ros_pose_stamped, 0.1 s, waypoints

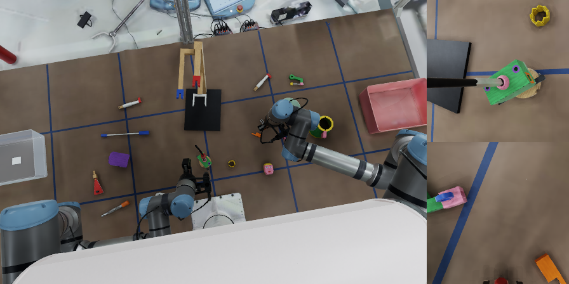R 424 -329 40, 1 1 -100, -34 94 0, 30. L 266 86 159, 49 -10 -87, -87 1 -49, 82. Camera 155 -8 1347, 18 -3 -98, -18 -98 -1
right_pose: {position: {x: 0.4236, y: -0.3293, z: 0.0404}, orientation: {x: -0.172, y: 0.985, z: 0.004, w: 0.008}}
right_gripper: {position: 0.0302}
left_pose: {position: {x: 0.2663, y: 0.0855, z: 0.1591}, orientation: {x: -0.670, y: 0.696, z: -0.212, w: 0.146}}
left_gripper: {position: 0.0825}

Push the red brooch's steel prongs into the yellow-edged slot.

right_pose: {position: {x: 0.4231, y: -0.3307, z: 0.0295}, orientation: {x: -0.167, y: 0.986, z: 0.002, w: 0.006}}
right_gripper: {position: 0.0307}
left_pose: {position: {x: 0.2665, y: 0.0857, z: 0.1597}, orientation: {x: -0.669, y: 0.697, z: -0.210, w: 0.148}}
left_gripper: {position: 0.0823}
